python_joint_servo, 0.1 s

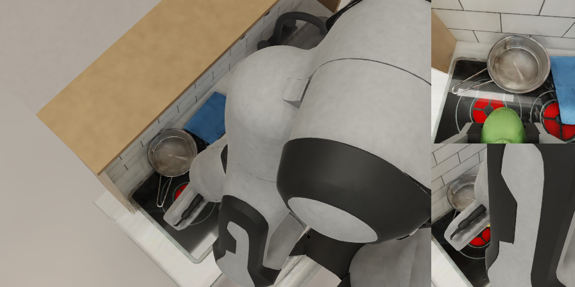R joints 13 24 5 -165 8 205 48, 359 101 80, 28 6 -96, 11 -99 -3, 33. Camera 181 251 1036, 21 -22 -95, -73 -68 0
arm.servo_j([0.221, 0.413, 0.090, -2.872, 0.136, 3.578, 0.846])
arm.gripper.move(0.033)

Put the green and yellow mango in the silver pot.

arm.servo_j([0.204, 0.484, 0.075, -2.756, 0.168, 3.588, 0.882])
arm.gripper.move(0.027)
